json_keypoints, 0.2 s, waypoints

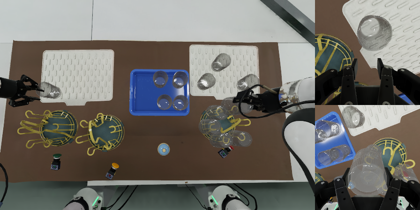R 517 -336 287, 4 22 -97, -37 -90 -22, 68. L 583 536 158, 0 -23 -97, 89 -44 10, 40. Camera 449 -1 856, 12 -2 -99, -1 -100 2
{"right": {"points": [511.9, -362.8, 403.7, 533.0, -296.5, 296.6, 500.3, -375.4, 277.1]}, "left": {"points": [582.6, 563.1, 274.9, 610.1, 522.9, 161.2, 556.1, 549.1, 154.9]}}

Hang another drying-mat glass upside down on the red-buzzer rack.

{"right": {"points": [516.9, -378.1, 413.3, 529.0, -344.3, 296.4, 508.5, -386.9, 291.6]}, "left": {"points": [581.4, 572.2, 262.1, 611.4, 542.0, 146.0, 559.1, 570.9, 140.5]}}
